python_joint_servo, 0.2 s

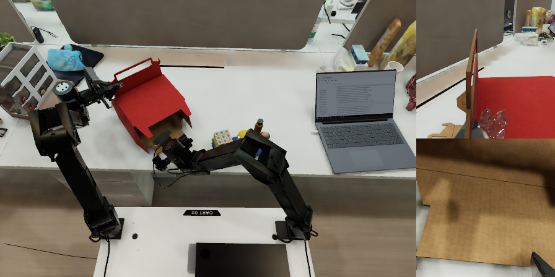R joints 63 125 70 17 23 6, 305 150 15, 66 46 -59, 65 -75 14, 90. L joints 23 119 66 55 77 1, 488 330 180, 58 -81 0, -81 -58 -5, 3. Camera -177 4 869, 53 -1 -85, 0 -100 2
right.servo_j([1.096, 2.183, 1.225, 0.291, 0.400, 0.101])
right.gripper.move(0.090)
left.servo_j([0.404, 2.068, 1.160, 0.965, 1.347, 0.021])
left.gripper.move(0.003)

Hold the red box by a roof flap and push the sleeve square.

right.servo_j([1.095, 2.183, 1.226, 0.285, 0.417, 0.102])
left.servo_j([0.402, 2.068, 1.156, 0.960, 1.346, 0.022])
left.gripper.move(0.000)
